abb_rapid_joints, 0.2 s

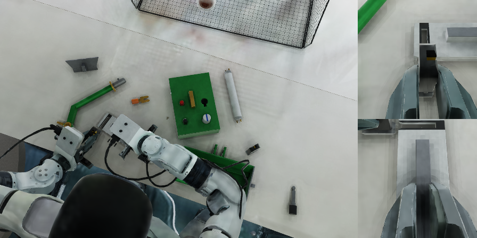R joints -55 -15 57 -7 49 56 -4, 231 125 21, 19 68 -70, 97 -26 1, 12. L joints 6 94 -61 -30 -56 -36 30, 202 205 26, 84 -22 -50, -26 -97 -1, 12. Camera 83 -81 889, 26 10 -96, 33 -95 -1
T_ROB_R: MoveAbsJ [-55.5,-14.6,57.0,-7.3,48.9,56.3,-3.8], vmax, fine, tool0;
T_ROB_R: g_MoveTo 11.8;
T_ROB_L: MoveAbsJ [6.0,93.8,-61.0,-30.1,-55.5,-36.2,29.8], vmax, fine, tool0;
T_ROB_L: g_MoveTo 11.8;

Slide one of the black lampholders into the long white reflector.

T_ROB_R: g_MoveTo 0.0;
T_ROB_L: MoveAbsJ [5.2,93.2,-60.6,-30.4,-56.0,-35.2,30.2], vmax, fine, tool0;
T_ROB_L: g_MoveTo 0.0;
